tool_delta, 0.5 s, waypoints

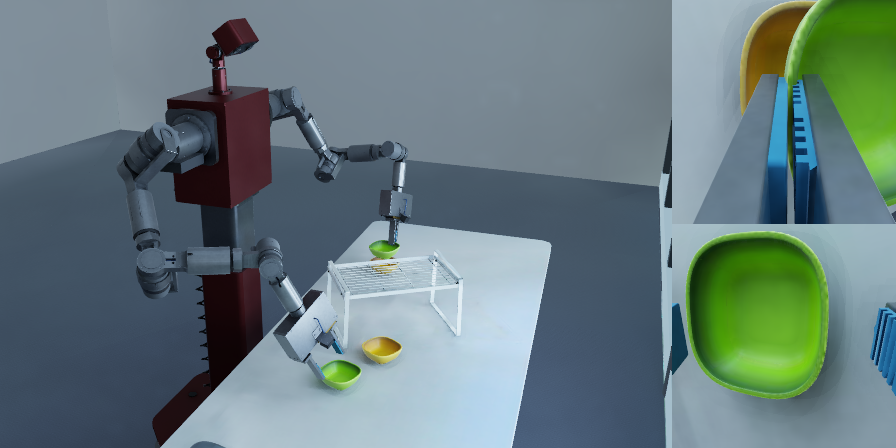R -17 856 1397, 42 89 18, -57 41 -71, 71. L 191 840 2137, -9 92 -37, -57 -36 -74, 2. Camera 939, 0 34 94, 100 0 0

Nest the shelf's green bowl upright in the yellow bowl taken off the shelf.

R498522498495501498501 L500500500500500500498
